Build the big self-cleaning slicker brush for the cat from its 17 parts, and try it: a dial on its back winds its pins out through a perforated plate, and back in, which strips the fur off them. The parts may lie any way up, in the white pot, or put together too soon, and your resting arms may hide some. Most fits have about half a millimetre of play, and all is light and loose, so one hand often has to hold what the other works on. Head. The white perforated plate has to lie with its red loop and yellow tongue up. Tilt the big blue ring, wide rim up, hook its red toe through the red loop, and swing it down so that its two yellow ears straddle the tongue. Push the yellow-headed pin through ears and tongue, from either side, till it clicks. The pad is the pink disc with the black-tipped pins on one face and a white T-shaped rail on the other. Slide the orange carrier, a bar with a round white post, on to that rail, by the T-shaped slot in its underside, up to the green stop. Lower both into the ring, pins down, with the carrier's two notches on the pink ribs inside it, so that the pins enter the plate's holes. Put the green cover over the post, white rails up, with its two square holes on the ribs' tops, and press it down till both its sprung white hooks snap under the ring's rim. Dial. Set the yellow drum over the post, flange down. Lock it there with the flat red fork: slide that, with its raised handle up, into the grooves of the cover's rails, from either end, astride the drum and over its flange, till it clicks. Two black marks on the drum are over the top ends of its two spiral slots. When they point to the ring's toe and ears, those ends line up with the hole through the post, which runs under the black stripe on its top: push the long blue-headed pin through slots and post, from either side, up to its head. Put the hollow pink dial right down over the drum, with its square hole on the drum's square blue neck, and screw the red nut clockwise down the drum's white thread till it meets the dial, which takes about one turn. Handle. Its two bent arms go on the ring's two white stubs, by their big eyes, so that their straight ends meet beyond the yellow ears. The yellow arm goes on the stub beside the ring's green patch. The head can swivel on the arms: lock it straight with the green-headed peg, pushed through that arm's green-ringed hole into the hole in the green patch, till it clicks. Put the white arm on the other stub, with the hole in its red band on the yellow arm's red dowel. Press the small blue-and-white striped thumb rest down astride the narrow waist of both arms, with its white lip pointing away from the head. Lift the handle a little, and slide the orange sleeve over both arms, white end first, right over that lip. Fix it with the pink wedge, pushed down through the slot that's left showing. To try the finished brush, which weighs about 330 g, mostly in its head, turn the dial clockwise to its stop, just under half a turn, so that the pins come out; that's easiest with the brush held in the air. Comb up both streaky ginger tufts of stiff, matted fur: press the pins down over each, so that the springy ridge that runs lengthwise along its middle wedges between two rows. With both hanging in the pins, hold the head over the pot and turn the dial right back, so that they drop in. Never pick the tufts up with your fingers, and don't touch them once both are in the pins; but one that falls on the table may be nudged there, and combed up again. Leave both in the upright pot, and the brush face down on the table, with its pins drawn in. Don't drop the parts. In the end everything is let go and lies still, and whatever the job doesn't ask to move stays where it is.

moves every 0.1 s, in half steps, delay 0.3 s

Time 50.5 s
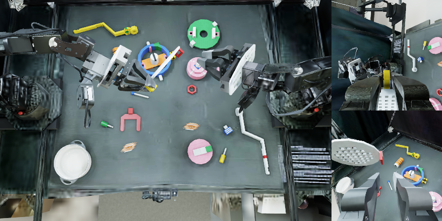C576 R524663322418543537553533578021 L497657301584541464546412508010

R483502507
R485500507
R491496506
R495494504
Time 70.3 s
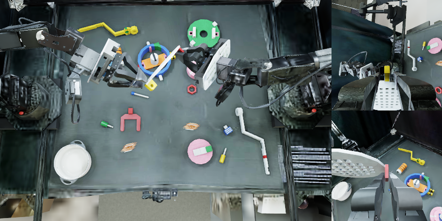C576 R510667327417542537551531580005 L491653303584540463546411508020

L488500511
L488504511
L488500511
L492504509
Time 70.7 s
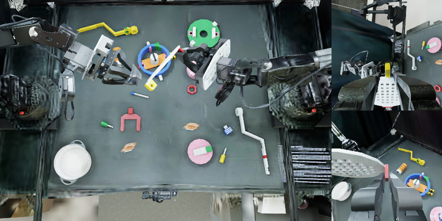C576 R510667327417542537551531580005 L489651304584540463545411508020

L495506507
L498508506
L498508506
L500508507
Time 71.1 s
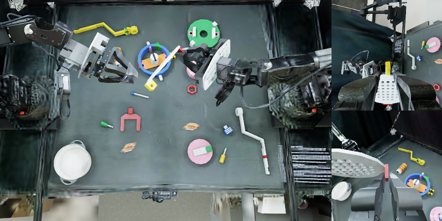C576 R510668327417542537551531580005 L487651304584540463545411507020

L500508507
L499508504
L499508504
L499508504
L499508504
L501506506
L501508506
L501508503
L499508504
L500508507
L499508504
L499506504
L501506506
L499506504
L499508504
L499508504
L501508506
L499508504
L499506504
L501508506
L501508506
L476518496494500513500
L454526485489500524500
L442542475484498533500
L442552465485496539500
L462542471491500528500
L460546470492500529500
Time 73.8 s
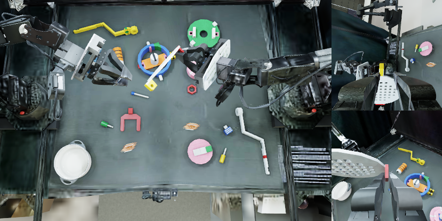C576 R510668327417542537551531580005 L481654303580546461555417514020

L452552474491494535500
L439558472492490540500
L436560473493490541500
L435560484496486541500
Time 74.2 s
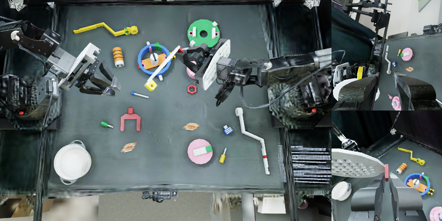C576 R510668327417542537551531580005 L473661298571557458569431523020

L436558490499484540500
L436556497500482539500
L437556500502480540500
L438550508504476537500
